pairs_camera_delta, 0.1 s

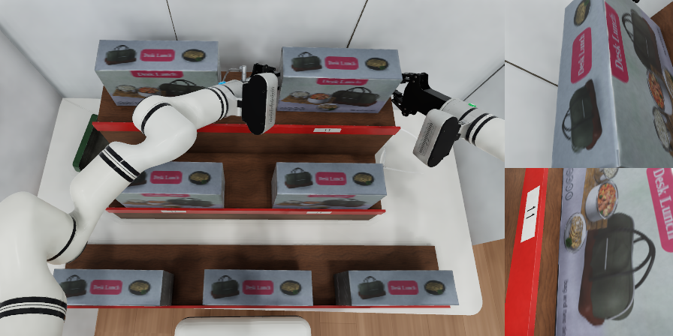R 309 -179 760, -42 -53 73, 3 -82 -58, 23. L 45 -185 754, 54 -38 76, -3 89 46, 24. Camera 955, 3 -35 -94

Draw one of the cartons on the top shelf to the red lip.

R: position x=-18 y=+1 z=-4 rotation rx=+0.5 ry=-0.8 rz=-1.2 grip=+1 | L: position x=+17 y=+4 z=-8 rotation rx=+0.4 ry=+2.1 rz=+0.8 grip=-1
